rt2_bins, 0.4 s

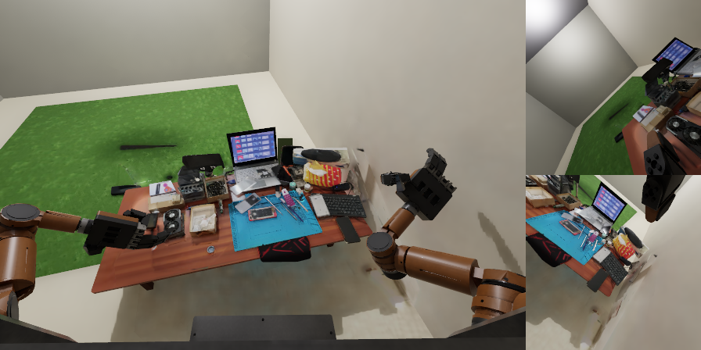R 667 -519 476, 72 15 -68, -16 99 4, 150, tips -94 -46 167, -184 -207 115, -160 -231 112, -37 -91 43, -19 -109 35. L 573 494 352, 88 26 -39, 27 -96 -5, 151, tips -94 46 167, -184 208 115, -159 231 112, -37 91 42, -18 109 35. Base. Camera 95 -1 1107, 68 0 -73, -1 -100 0

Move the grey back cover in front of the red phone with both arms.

0 128 128 128 128 128 128 0 128 128 128 128 128 128 128 128 128 128 128 128 128 128 128 128 128 128 128 128 128 0 128 128 128 128 128 128 128 128 128 128 128 128 128 128 128 143 125 128
